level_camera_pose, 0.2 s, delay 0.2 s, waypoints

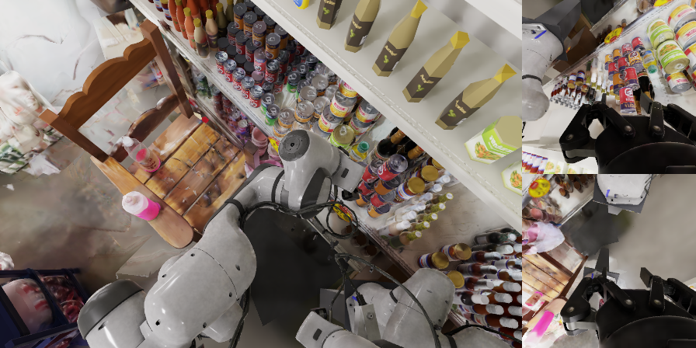R 143 878 -153, -9 100 -1, 13 0 -99, 72. L 268 838 250, 59 80 4, -12 4 99, 72. Camera 1335, 0 95 30, 100 0 0
R536720212491600499513500401072 L567710312559580504488504599072

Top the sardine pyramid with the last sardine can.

R536719212492600499512500401072 L562709310559580505487504599072
